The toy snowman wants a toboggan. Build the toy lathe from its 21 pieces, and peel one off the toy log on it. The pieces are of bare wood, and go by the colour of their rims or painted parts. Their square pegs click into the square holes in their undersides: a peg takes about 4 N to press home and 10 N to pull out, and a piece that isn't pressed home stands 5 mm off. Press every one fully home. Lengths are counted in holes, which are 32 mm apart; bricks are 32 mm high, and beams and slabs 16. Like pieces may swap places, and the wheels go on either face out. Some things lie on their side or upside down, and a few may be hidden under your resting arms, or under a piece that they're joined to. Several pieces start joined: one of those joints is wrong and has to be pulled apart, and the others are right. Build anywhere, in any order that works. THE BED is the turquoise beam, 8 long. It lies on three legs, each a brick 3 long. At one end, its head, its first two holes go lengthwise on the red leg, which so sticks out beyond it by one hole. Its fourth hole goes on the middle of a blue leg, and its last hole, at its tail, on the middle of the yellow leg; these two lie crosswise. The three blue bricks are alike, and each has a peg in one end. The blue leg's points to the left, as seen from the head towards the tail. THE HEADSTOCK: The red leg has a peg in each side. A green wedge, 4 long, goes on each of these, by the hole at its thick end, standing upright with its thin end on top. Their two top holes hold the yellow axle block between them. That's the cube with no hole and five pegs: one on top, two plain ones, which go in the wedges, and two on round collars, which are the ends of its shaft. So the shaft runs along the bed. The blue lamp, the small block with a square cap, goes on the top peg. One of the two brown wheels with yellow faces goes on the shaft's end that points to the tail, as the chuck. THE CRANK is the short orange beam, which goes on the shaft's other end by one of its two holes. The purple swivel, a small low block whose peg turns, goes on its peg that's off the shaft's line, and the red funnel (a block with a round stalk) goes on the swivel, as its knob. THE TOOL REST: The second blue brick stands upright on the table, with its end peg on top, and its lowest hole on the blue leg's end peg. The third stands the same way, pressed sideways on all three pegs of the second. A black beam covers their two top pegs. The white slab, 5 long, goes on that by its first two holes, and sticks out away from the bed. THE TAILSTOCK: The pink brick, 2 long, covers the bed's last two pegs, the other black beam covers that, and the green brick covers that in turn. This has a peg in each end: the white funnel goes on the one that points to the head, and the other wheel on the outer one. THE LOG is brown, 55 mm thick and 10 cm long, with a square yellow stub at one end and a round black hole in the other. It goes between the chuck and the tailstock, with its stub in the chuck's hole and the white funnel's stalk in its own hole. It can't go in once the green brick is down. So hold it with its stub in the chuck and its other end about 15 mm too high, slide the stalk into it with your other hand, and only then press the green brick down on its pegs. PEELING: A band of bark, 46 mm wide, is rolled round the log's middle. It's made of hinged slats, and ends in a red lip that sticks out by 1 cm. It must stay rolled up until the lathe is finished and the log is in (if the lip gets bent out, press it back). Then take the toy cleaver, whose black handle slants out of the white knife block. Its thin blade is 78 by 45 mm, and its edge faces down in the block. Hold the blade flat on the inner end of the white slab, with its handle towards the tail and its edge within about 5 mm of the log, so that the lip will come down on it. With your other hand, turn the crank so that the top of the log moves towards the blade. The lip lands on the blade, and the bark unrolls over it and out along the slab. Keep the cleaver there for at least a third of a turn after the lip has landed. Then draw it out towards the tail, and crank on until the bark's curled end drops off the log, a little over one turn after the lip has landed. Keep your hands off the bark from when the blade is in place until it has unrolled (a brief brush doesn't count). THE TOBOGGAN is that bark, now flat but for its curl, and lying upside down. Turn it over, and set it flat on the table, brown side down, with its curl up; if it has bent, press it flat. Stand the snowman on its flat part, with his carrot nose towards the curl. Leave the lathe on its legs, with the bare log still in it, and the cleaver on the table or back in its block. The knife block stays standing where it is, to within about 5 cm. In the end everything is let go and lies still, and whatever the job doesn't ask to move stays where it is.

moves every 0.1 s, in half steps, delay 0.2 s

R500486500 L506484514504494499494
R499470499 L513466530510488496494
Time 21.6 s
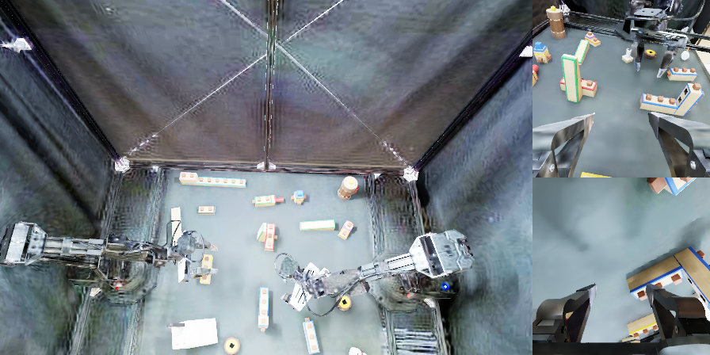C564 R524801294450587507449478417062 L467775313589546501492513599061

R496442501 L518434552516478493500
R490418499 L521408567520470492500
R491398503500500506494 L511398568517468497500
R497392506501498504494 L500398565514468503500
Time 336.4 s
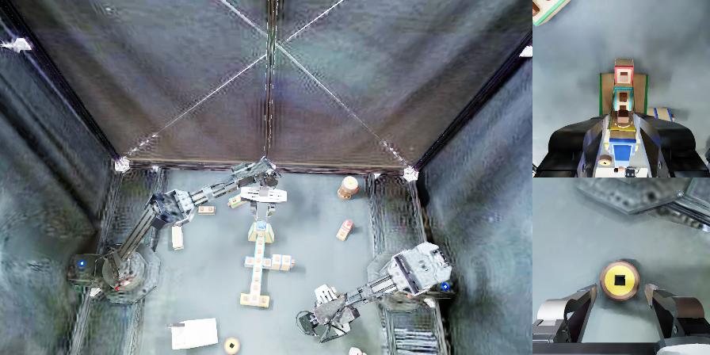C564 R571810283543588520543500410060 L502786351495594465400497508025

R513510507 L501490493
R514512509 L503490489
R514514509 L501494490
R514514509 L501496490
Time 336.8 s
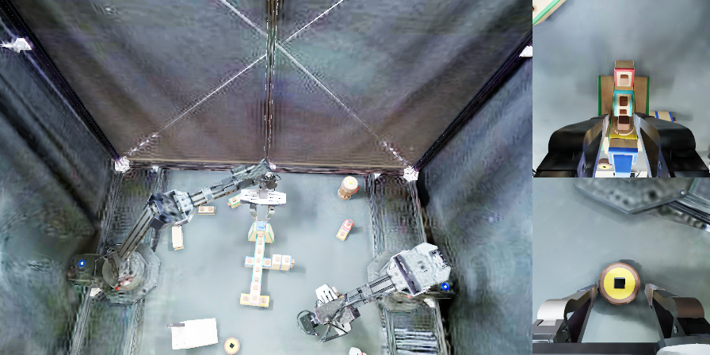C564 R571812283543588520543500410060 L502789350495594465400498508025

R514514509 L503494492
R514510509 L504488493
R510506507 L503484494
R511504506 L504482496
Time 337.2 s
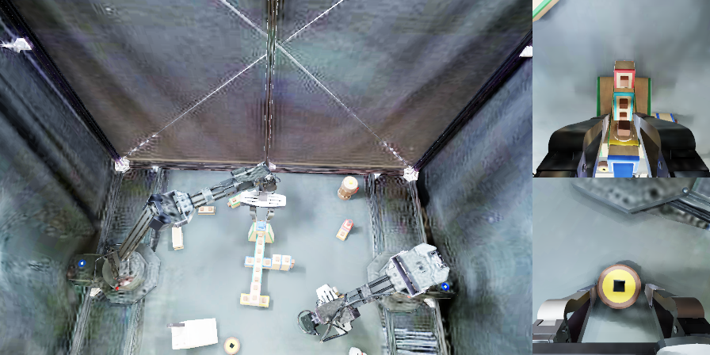C564 R572814284543588520543500410060 L502791349495594465400498508025

R510504507 L501480496
R508504506 L504480496
R508504506 L501480496
R508502506 L504480496
R508502506 L504480496
R508502506 L504480496
R507502504 L504480496
R506502506 L504480496
R506502506 L504480496
R506502503 L504480496
R507502504 L504480496
R507502504 L504480496
R506502506 L504480496
R504500504 L504480496
R507502504 L504480496
R507502504 L504480496
R504500504 L504480496
R504500504 L504480496
R507502504 L503480497
R506502503 L503484497
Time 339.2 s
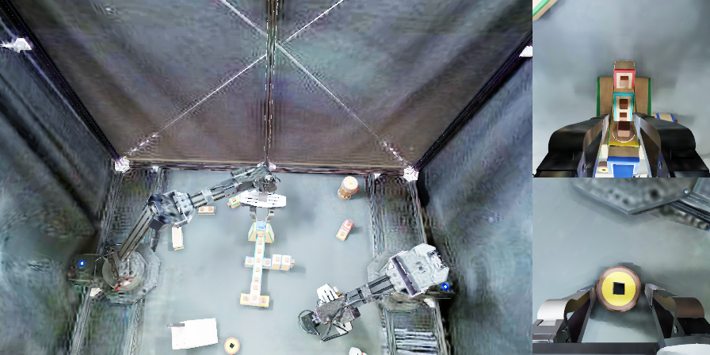C564 R573814284543588520543500410060 L502791349495594465400498508025

R507502504 L501486499
R504500504 L501486499
R506502506 L503486497
R506502506 L501488499
R504500504 L501488499
R504500504 L503488500
R504500504 L501488499
R504502504 L501488499
R504502504 L501488499
R504502504 L501488499
R504500504 L501488499
R506500503 L501492499
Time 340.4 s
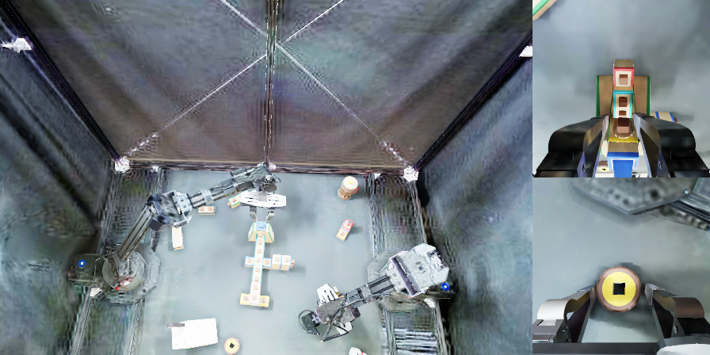C564 R573815284543588520543500410060 L502790349496594466400499509025

R503500503 L501494499
R503500503
R503500503 L503496500
hold
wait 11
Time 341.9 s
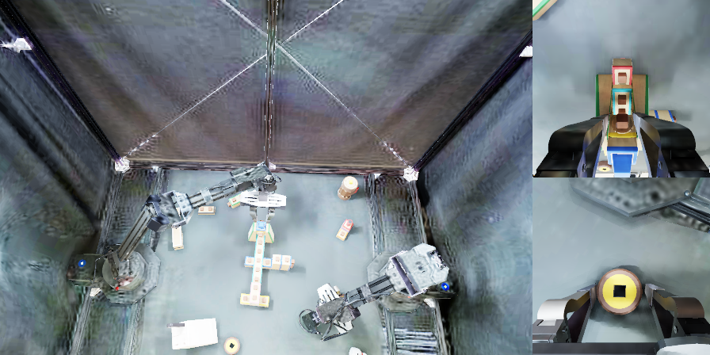C564 R573815284544587520543500410060 L502789348497594467400500509025

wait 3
R500500500
L501498501
R501502501500500500460 L500498503500498500474
R500500500500500500460 L500498500500500500474
R500500500500500500460 L500500500500498500485
R500500500500500500460 L501500501500498500486
R500500500500500500460 L501500501500498500486
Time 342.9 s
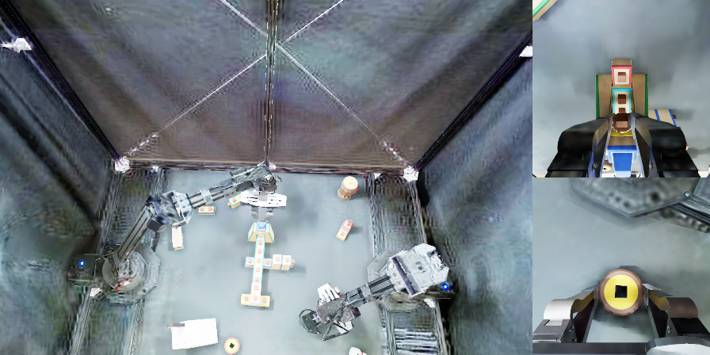C564 R574815284544587521543500410051 L502788348497594467400500510015

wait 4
R500488500
R499474499
R496442499
R493418496
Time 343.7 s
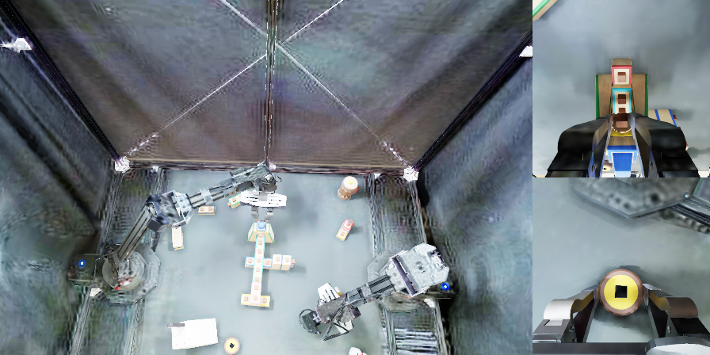C564 R574814285545587521543500410051 L502788348497594467400500510015

R484384493
R483364494500500503490
R467370504511514514490
R453384515522526523490
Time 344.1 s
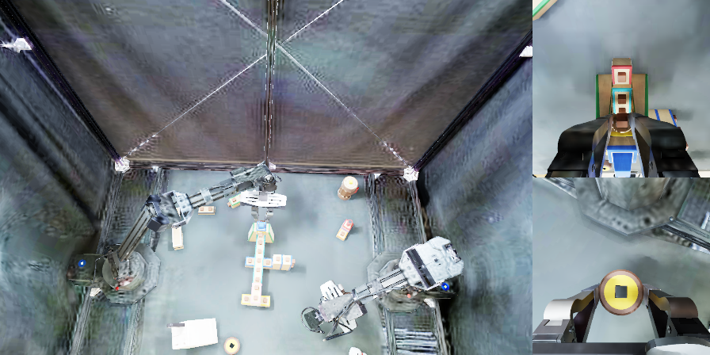C564 R574799285545587521542500409051 L502788348497594467400500509015

R433424526532536530490
R423456531535542533490
R416480532537544537490
R413490535535542538490
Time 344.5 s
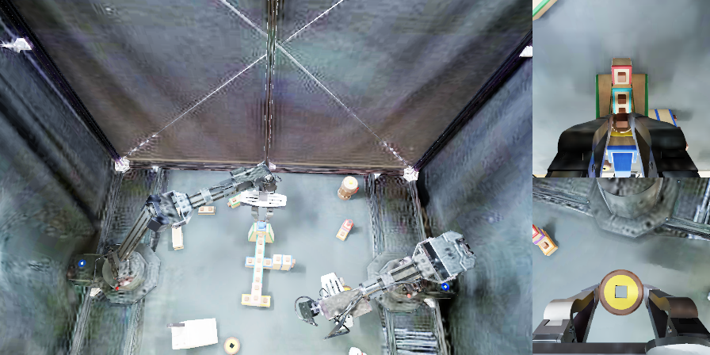C564 R566782288539588527525518405051 L502788348497594467400500509015

R412494536534542540490
R409492536532542541490
R411490538534542543490
R411490538532542544490
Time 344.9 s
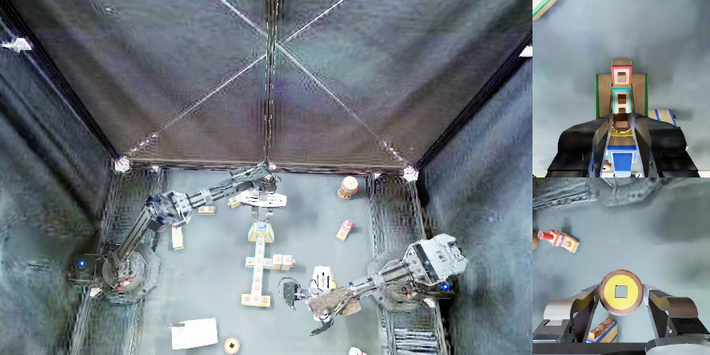C564 R553781295529588537491541409051 L502788348497594467400500509015

R412488539531542545490
R412486542529542547490
R412482545528540548490
R411480546528540551490
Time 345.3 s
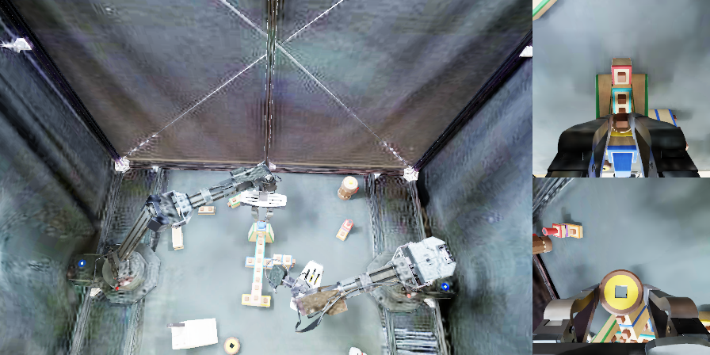C564 R540780301519586548456551426051 L502788348497594467400500509015

R412478547528540551490
R412476547527538553490
R415474548525536554490
R416472549525536554490
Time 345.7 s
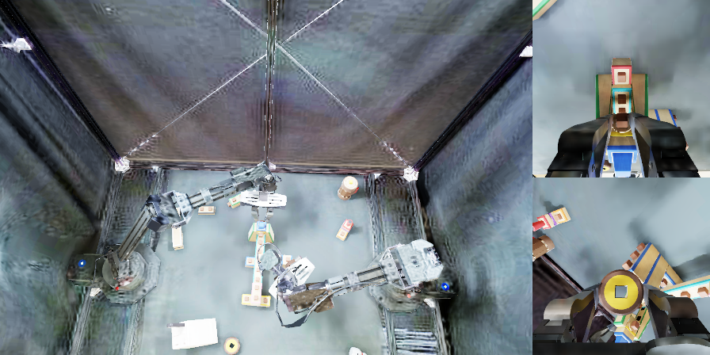C564 R526779310509580559426545450051 L502788348497594467400500509015

R419470552524536555490
R419470549524534558490
R423488548522530557490
R429508545521528552490
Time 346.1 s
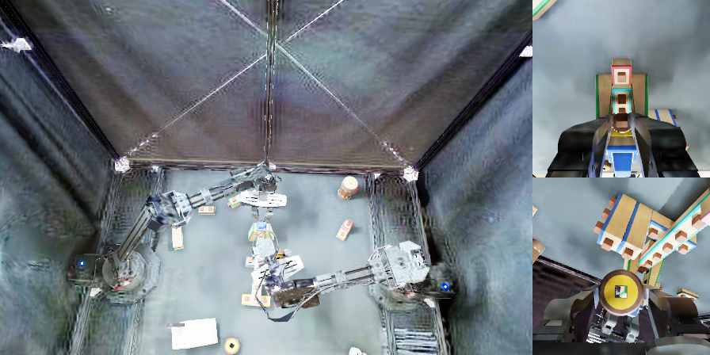C564 R513776318501573569406523476051 L502788348497594467400500509014

R452530539514516534490
R474540537507504516490
R490534532504500507490
R496526530
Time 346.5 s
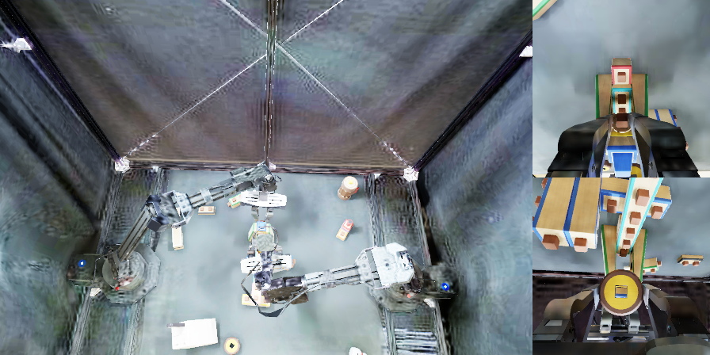C564 R504781325494565576400500493051 L502788348497594467400500509014

R497514523
R496510518
R496502513
R496498507
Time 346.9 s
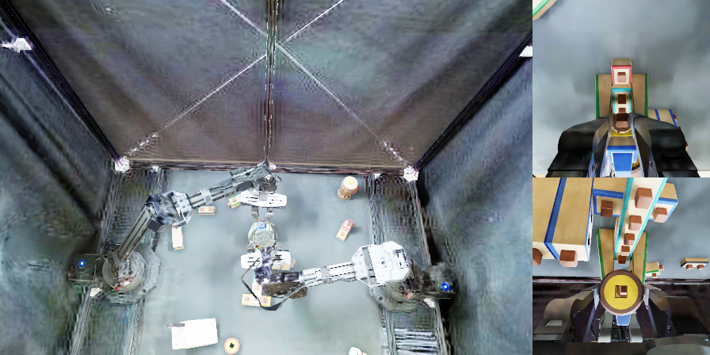C564 R504786330494565576400498493051 L502788348497594467400500509014

R494494503
R496494501
R496492501
R496492501
R496492501
R496492501
R496490501
R494490503
R496492501
R496492501
R496490501
R496492501
R494490503
R496492501
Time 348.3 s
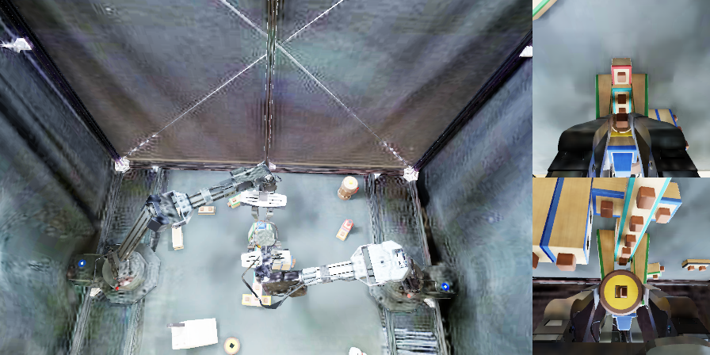C564 R504787331494565576400498493051 L502788348497594467400500509014

R497494500
R496494499
R496494499
R497494500
R497494500
R496494499
R497494500
R497494500
R497496500
R499498504500498500490
R499500510500496500490
R501502513501494501490
R500502514
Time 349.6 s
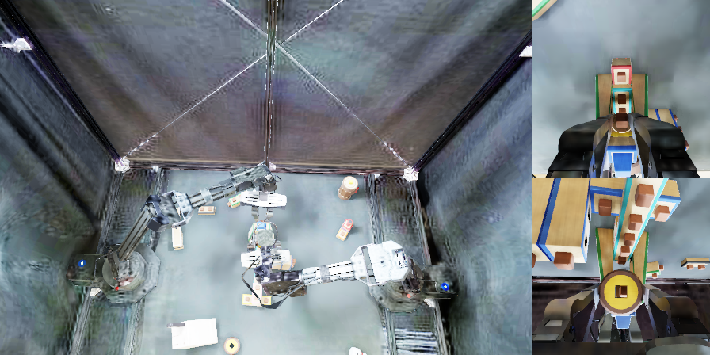C564 R503787331493564576400498492051 L502788348497594467400500509014

R501494516
R501488516500502503490
R501486513 L500500500499500499489
R504486518 L500500500499500499489
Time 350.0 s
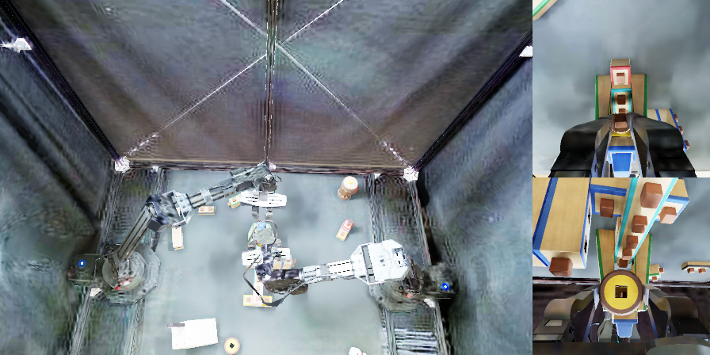C564 R504789333492564576401499490051 L502788348497594467400500509011

R505486525500506503490 L499498499500502500489
R506486523500506503490
R508486528500508503490
R500500500500500500490
hold
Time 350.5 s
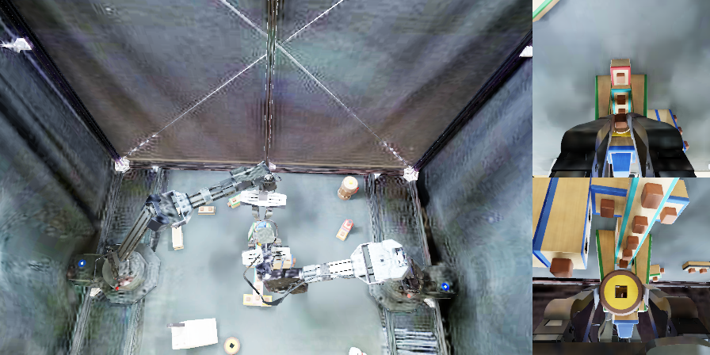C564 R504790334492564576400499491051 L502788349497594467400500509011

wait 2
R499498496
R500498492
R497492491
R497486491
R494480491500500503490
R492474491
R490476490500498506490
R490480490500496506490
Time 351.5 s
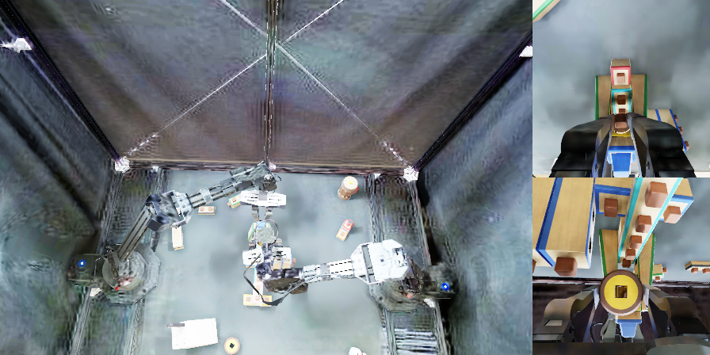C564 R505789334493564576400500492051 L502788349497594467400500509011

R490480490500496506490
R492480491
R493480493
R493482493
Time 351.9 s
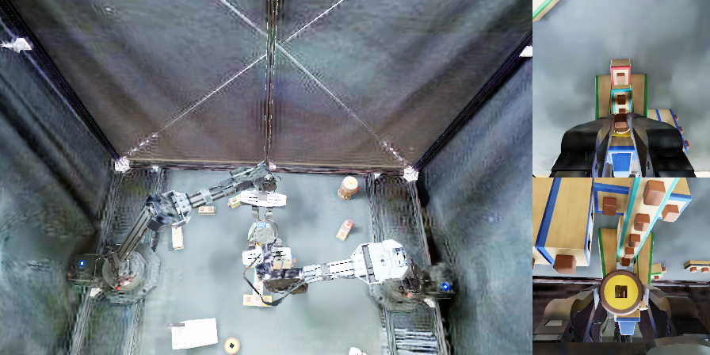C564 R504789333493564576400499491051 L502788349497594467400500509011

R493484490
R493482493
R494486494
R494488494
R496490496
R493486496
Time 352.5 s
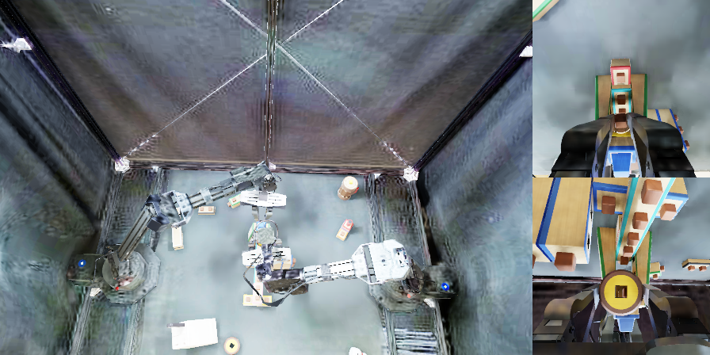C564 R504788333492564576400499491051 L502788349497594467400500509011

R494488494
R494488494
R494488494
R494488494
R493486496
R494488497
R494488494
R494488494
R496490496
R496488496
R494488494
R494488494
R493488496
R494488500
R493488507
R496490507
R499488513
R501488516500502503490
R503490517
R504492516500504500490
